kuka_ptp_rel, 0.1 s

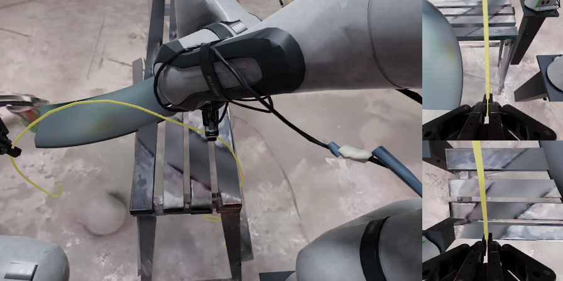R joints 19 -21 16 -148 3 124 -59, 329 -67 1052, -2 -8 -100, 100 0 -2, 6. L joints -6 -18 42 -148 -16 114 133, 324 394 1024, -2 -55 -84, -100 3 0, 6. Camera -128 -18 1605, 62 -7 -78, -7 -100 3

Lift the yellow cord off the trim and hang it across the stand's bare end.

R: PTP_REL {A1 0.11, A2 0.73, A3 0.54, A4 0.43, A5 -0.39, A6 0.02, A7 0.87}
R: GRIP(0.3)
L: PTP_REL {A1 -0.62, A2 2.99, A3 1.00, A4 0.31, A5 -2.56, A6 0.19, A7 3.16}
L: GRIP(0.4)
